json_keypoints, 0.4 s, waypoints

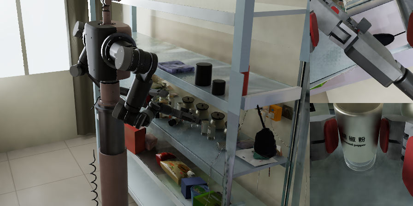R 513 -24 36, 81 35 -47, 38 -92 -3, 56. L 366 57 142, 49 -87 -1, -32 -19 93, 106. Base. Camera -518 -1725 869, 38 86 -34, 91 -41 0
{"right": {"points": [416.0, -66.2, 93.2, 498.6, 10.6, 37.6, 527.5, -59.1, 35.3]}, "left": {"points": [307.1, 161.5, 143.9, 345.6, 44.7, 200.8, 385.8, 68.9, 83.8]}, "base": [0.0, 0.0, 0.000]}

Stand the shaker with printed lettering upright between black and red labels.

{"right": {"points": [411.8, -68.2, 97.4, 491.4, 16.7, 42.5, 526.7, -69.1, 39.4]}, "left": {"points": [304.4, 163.7, 144.2, 342.8, 46.9, 201.1, 383.1, 71.2, 84.2]}, "base": [0.0, 0.1, 0.000]}
